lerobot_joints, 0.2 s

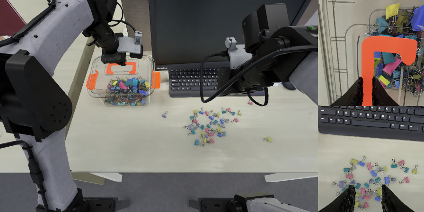R joints 5 80 74 -59 0 0, 323 -200 191, 40 4 -92, 9 -100 0, 30. L joints -10 126 123 -73 7 79, 472 130 151, 22 -16 -96, -98 -1 -22, 12. Camera 45 -9 564, 50 1 -86, 0 -100 -1
{"right_j1.pos": 5.5, "right_j2.pos": 80.4, "right_j3.pos": 73.6, "right_j4.pos": -59.3, "right_j5.pos": 0.2, "right_j6.pos": -0.3, "right_grip.pos": 31, "left_j1.pos": -9.9, "left_j2.pos": 125.8, "left_j3.pos": 123.3, "left_j4.pos": -72.9, "left_j5.pos": 7.2, "left_j6.pos": 79.5, "left_grip.pos": 12}

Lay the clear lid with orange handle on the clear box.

{"right_j1.pos": 5.5, "right_j2.pos": 80.4, "right_j3.pos": 73.6, "right_j4.pos": -59.3, "right_j5.pos": 0.2, "right_j6.pos": -0.3, "right_grip.pos": 32, "left_j1.pos": -10.0, "left_j2.pos": 124.1, "left_j3.pos": 119.8, "left_j4.pos": -69.2, "left_j5.pos": 6.8, "left_j6.pos": 79.6, "left_grip.pos": 0}
